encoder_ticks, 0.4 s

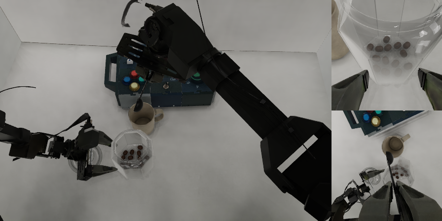R joints 40 18 -23 3 82 59, 370 37 319, 12 19 -97, -30 -93 -22, 3. L joints 5 26 50 -80 55 161, 271 148 56, 6 -80 -59, -100 -10 3, 66. Camera -4 -13 869, 47 1 -88, 3 -100 0
2505,2254,1790,2079,2979,2714,3,2100,2339,2614,1139,2679,3880,66

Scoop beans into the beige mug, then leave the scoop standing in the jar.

2611,2298,1674,1989,3141,2665,0,2100,2339,2614,1139,2679,3880,66
